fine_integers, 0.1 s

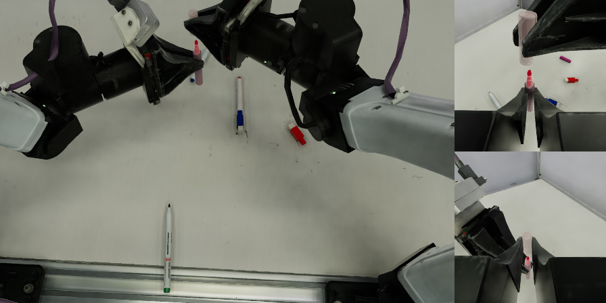R 330 -5 228, 53 85 2, 85 -53 0, 13. L 328 4 146, 52 -85 -2, -85 -52 2, 11. Camera -99 -65 704, 44 2 -90, 5 -100 1
32969,-550,22760,-15811,-8837,-16207,1271,32791,423,14570,16225,-8871,15752,1126

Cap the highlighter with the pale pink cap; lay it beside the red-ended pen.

33021,-641,22643,-15815,-8837,-16203,0,32839,562,15573,15963,-8811,15985,0
